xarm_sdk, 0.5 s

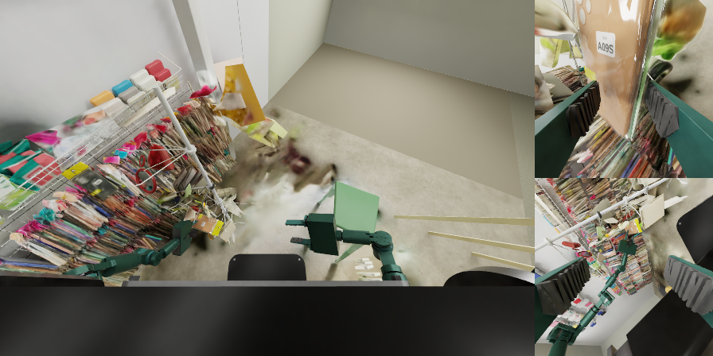R 243 -97 882, 19 88 -44, -56 -27 -78, 80. L 354 408 569, 66 -14 -73, -72 12 -68, 48. Base. Camera 60 -1 1591, 51 0 -86, 0 -100 0
right.set_servo_cartesian([243.4, -96.7, 881.8, -119.3, 26.0, -26.2])
right.set_gripper_position(850)
left.set_servo_cartesian([354.2, 407.7, 569.4, -137.2, -1.1, -100.8])
left.set_gripper_position(511)
base.move(0.0, 0.0, 0.0)

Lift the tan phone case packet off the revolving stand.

right.set_servo_cartesian([243.5, -96.7, 881.8, -119.2, 25.9, -26.2])
left.set_servo_cartesian([353.8, 410.8, 570.2, -137.0, -0.9, -100.8])
left.set_gripper_position(461)
